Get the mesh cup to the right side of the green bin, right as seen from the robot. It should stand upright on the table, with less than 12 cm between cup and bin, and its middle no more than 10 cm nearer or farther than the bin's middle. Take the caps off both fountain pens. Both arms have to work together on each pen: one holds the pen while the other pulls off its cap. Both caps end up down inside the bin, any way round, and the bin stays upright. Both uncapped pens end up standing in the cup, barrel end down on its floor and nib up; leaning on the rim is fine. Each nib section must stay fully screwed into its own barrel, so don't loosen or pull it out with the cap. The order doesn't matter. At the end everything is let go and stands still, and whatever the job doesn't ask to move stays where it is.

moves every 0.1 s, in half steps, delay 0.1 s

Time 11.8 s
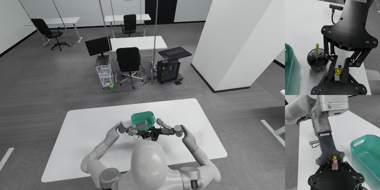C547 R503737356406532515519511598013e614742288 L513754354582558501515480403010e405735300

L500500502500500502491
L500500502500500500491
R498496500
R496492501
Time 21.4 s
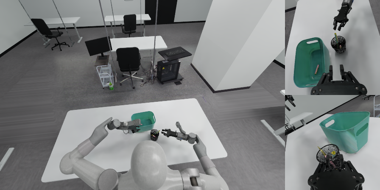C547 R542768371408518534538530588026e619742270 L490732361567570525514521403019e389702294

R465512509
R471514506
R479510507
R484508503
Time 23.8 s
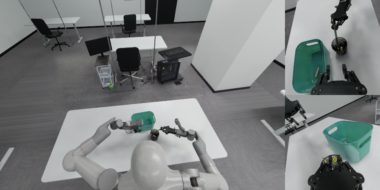C547 R539755373407517532536525590013e620741274 L495736364567570525514522403032e391704298

R453410479528486480490 L529532510
R418426479529484473490e492500540 L526530509
R393452476525480474490e476514560 L524526507
R386470481521480475490 L520522506500500498500
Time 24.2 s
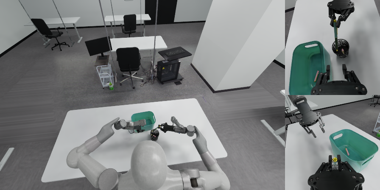C547 R528740369407526527529502596013e621737278 L501742367567570525514522403032e394706302

R411484486516484480490 L513516503
R439488492512488487490 L511514502
R471496498505496493490 L506508501
R489494498 L504506499
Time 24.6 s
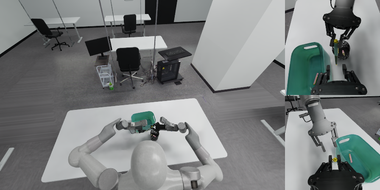C547 R513738367409536521519490598013e617738289 L503744367567570526514522403032e396708304

hold
hold
hold
hold
hold
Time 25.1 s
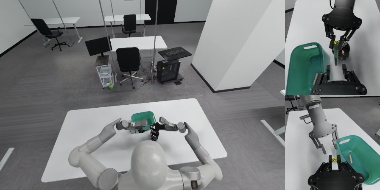C547 R512738366409536521519490598013e617738290 L503744367567570525514522403032e396708304

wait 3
L507508503
L513516505
L526532509
L537542513498500498500
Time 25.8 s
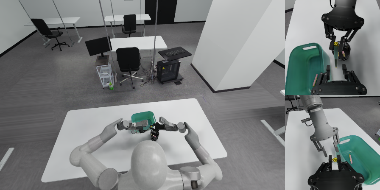C547 R512737366409536521519490598013e616738290 L505747368567570526514522403032e397709306

L537540509
L530534508
L520522506
L513514503
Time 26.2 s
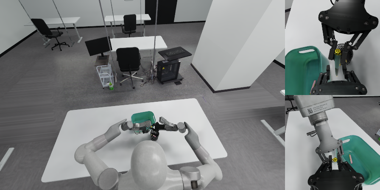C547 R512737366409536521519490598013e616738290 L512754370568569525515521403032e402713310

L505506503
hold
hold
hold
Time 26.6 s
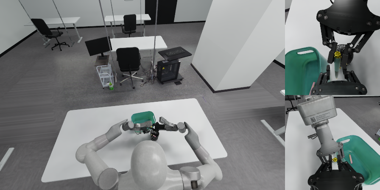C547 R512737366409536521519490598013e616738290 L513755371568569525514520403032e403714311

L500500500500500500467
L500500500500500500467
L500500500500500500479
L500498500500500500491
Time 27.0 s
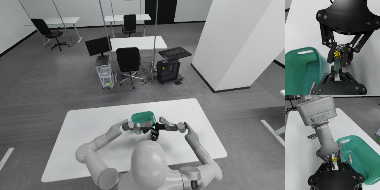C547 R512737366409536521519490598013e617738290 L513755371568569525514520403010e403714311

L500498500500500500491
L500500500500500500491
R500496500
R502494498
R505484497
R507474494
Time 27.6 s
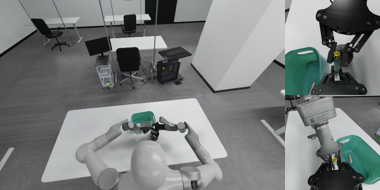C547 R512737366409536521519490598013e617738290 L513755371568569525514520403010e403714311

R511460494 L496502501
R513454493 L496502501
R514450491
R514448491
